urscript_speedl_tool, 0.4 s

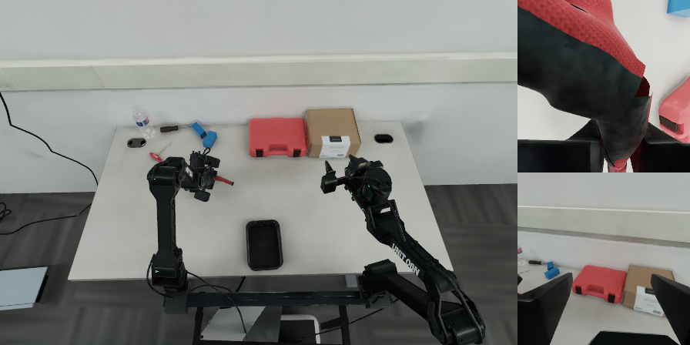R 251 733 484, -29 19 94, 96 1 30, 78. L -198 1079 622, 21 82 52, 30 -57 77, 9. Camera 1165, 0 86 52, 100 0 0

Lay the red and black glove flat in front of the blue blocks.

speedl(in_tool([0.001, 0.000, 0.000, 0.00, 0.00, 0.00]), a=5) # right
rq_move(0) # right
speedl(in_tool([0.017, -0.131, 0.023, -0.20, -0.01, 0.01]), a=5) # left
rq_move(255) # left
